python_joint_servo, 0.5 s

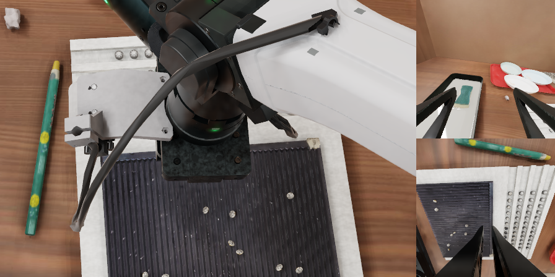R joints 44 100 68 -54 -4 -51, 225 -21 69, 0 9 -100, 100 8 0, 15. L joints 5 2 1 -5 3 -5, 243 265 178, 100 5 -9, 6 -99 11, 95. Camera 4 8 730, 33 -7 -94, 1 -100 7
right.servo_j([0.763, 1.750, 1.181, -0.944, -0.066, -0.891])
right.gripper.move(0.015)
left.servo_j([0.082, 0.030, 0.024, -0.084, 0.046, -0.095])
left.gripper.move(0.095)

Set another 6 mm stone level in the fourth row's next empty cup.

right.servo_j([0.841, 1.667, 1.068, -0.953, -0.010, -0.717])
right.gripper.move(0.014)
